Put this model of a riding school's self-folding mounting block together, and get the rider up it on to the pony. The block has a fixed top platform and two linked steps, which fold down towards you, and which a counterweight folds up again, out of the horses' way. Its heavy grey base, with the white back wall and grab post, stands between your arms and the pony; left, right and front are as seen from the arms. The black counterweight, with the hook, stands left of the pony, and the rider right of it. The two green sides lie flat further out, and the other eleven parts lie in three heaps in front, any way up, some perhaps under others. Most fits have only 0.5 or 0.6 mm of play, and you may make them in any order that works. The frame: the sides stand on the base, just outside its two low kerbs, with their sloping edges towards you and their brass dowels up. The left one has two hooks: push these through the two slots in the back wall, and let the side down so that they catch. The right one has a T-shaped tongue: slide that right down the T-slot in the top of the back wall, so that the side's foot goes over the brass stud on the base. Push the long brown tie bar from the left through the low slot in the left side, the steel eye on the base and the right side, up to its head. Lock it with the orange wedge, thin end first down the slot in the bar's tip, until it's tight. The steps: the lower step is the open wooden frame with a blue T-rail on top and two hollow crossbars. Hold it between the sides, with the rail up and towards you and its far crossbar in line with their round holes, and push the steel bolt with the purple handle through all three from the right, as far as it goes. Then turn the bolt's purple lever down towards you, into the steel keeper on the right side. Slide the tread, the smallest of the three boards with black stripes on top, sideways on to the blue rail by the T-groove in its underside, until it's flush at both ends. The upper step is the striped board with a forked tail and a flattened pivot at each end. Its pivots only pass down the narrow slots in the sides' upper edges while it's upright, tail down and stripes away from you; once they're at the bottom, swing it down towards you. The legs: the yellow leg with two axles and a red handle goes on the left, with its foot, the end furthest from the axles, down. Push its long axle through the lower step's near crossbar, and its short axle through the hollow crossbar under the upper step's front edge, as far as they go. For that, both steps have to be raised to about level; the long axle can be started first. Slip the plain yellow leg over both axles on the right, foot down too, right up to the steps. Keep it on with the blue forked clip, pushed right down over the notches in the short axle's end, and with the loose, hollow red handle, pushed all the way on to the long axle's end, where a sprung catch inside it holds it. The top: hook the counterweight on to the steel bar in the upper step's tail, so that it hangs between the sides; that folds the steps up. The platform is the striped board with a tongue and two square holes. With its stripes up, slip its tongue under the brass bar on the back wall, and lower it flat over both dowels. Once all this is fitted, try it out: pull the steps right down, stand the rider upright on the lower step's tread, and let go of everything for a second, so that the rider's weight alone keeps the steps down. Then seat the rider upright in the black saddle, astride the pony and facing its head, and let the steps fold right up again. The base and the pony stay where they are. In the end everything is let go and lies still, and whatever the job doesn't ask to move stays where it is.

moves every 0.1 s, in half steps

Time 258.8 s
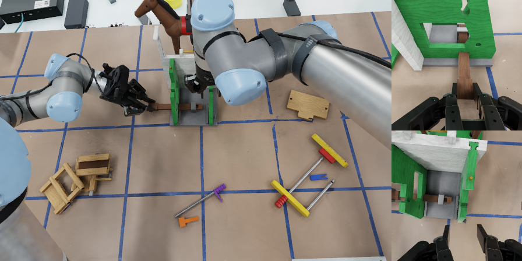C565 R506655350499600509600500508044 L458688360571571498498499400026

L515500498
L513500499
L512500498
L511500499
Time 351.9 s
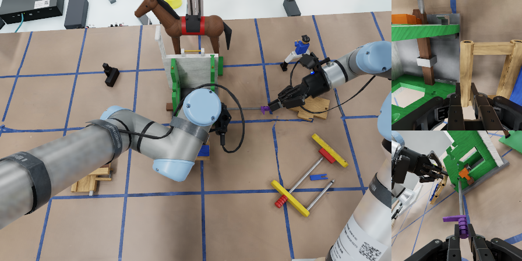C565 R555681352413539470502564577015 L487682339479593530499531405017

L506512519505498513490
L503506510502500508490
L501502506
hold
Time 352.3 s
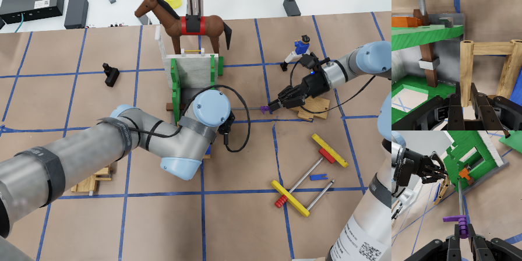C565 R555681352413539470502564577015 L487683340475592532497532405017

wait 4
L501500502
L502500503
L501500506
L501500506
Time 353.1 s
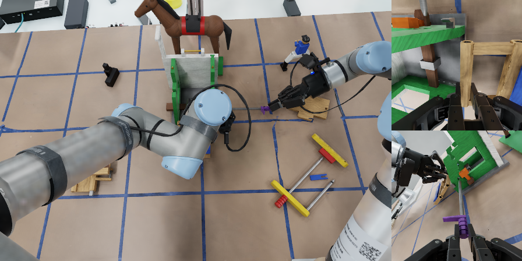C565 R555681352413539470502564577015 L487683341475591532497532405017

L501500506500498500490
L501500506
L500500509
L500500509
